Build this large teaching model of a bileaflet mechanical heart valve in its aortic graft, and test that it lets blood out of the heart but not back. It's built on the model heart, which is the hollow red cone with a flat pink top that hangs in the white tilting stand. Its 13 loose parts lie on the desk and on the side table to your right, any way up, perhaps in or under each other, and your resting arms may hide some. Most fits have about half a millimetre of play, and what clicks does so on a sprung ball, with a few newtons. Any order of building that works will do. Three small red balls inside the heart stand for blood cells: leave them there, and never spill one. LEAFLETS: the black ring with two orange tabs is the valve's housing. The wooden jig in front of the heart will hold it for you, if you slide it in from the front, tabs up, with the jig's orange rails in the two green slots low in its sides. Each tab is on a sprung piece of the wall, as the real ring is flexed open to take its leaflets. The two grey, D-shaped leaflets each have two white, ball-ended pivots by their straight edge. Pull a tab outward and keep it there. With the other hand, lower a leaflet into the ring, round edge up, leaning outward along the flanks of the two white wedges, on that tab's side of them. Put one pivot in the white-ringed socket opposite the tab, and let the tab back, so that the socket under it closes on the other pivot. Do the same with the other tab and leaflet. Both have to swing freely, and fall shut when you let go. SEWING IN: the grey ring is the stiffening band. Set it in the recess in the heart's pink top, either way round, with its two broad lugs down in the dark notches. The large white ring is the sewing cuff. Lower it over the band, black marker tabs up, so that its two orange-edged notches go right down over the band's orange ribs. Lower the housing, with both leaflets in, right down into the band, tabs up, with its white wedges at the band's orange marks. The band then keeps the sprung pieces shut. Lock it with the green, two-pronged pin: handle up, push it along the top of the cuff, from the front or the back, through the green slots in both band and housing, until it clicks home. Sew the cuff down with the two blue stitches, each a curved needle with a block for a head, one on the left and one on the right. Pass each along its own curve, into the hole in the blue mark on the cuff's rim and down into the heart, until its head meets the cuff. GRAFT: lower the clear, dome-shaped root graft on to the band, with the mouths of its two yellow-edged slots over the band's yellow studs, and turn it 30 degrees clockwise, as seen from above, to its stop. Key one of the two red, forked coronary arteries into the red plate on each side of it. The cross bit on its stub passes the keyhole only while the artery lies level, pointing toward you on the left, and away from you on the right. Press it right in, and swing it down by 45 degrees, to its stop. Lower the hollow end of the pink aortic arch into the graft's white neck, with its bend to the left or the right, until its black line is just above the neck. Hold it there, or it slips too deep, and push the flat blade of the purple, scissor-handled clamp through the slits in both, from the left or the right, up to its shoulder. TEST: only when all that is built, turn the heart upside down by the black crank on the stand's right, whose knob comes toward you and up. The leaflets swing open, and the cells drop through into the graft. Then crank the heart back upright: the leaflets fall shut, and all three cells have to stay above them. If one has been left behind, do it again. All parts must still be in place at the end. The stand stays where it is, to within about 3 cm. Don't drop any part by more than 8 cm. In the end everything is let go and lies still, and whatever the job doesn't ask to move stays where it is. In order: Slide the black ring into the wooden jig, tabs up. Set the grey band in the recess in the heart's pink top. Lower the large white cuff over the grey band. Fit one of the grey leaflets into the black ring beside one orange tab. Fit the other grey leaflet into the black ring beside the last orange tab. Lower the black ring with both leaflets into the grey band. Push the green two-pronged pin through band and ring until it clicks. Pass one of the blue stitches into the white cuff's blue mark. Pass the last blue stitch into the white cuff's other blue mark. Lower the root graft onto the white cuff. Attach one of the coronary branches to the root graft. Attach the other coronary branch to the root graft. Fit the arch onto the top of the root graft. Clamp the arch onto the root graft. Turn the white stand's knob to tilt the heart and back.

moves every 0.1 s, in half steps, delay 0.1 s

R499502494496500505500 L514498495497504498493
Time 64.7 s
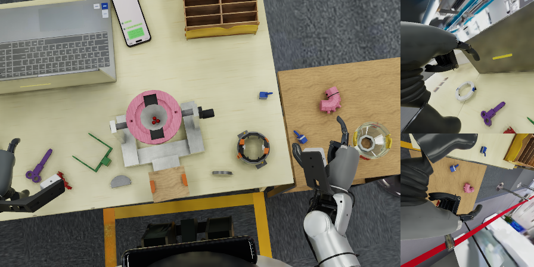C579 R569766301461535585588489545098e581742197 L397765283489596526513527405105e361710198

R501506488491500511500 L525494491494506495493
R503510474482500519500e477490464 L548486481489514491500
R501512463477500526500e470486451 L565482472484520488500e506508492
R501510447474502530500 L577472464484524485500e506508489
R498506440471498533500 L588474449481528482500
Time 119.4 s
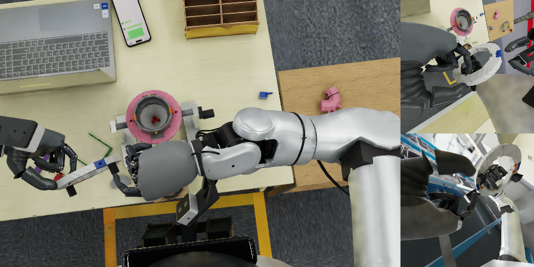C579 R470702272418549528443433452038e575706284 L440705268544514411427448456016e362693238

hold
hold
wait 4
R488510503
R475518506498502499500
R473522505
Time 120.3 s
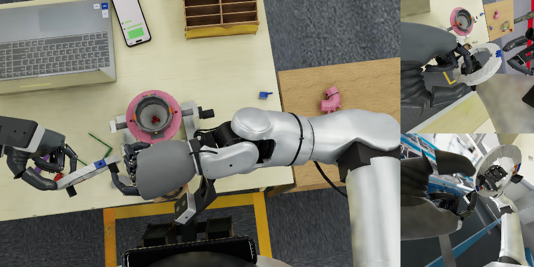C579 R468703272418549529443433452038e574708283 L440705268544514411427448456016e362693238

R476518504
R481514505500500500492
R483512505500500500492
R492508501
R496504499
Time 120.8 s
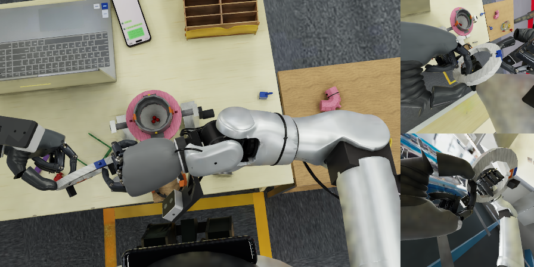C579 R463706274418550529443433453030e569709283 L440705268544514411427448456016e362693238

hold
hold
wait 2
R500500500500500500471
R500500500500500500471
R501500498500500500491
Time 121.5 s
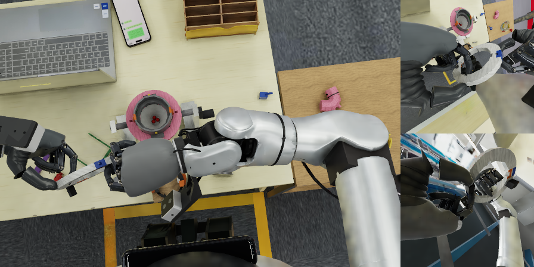C579 R463707274418550529443433453011e569709283 L440705268544514411427448456016e362693238

R501500498500500500492
R500500500500500500492
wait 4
L500500500500500500514
L500500500
hold
L500500500500500500493
L500500500500500500492
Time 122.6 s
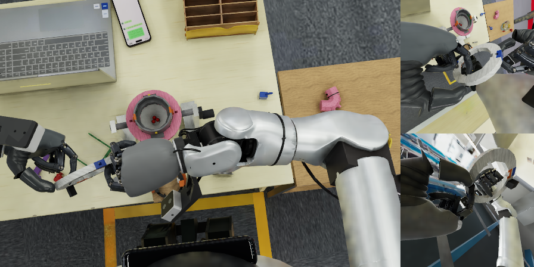C579 R463707274418550529443433453010e569709283 L440705268544514411427448456023e362693238

hold
hold
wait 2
L500500500500500500514
L502502501500500500514
L497502508500500500507
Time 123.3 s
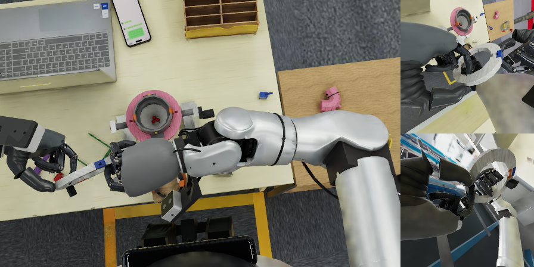C579 R463707274418550529443433453010e569709283 L440705268544514411427448456024e362693238

L492504514
L490504520
L487502523e503488512
L482502529e506488515
L477498536
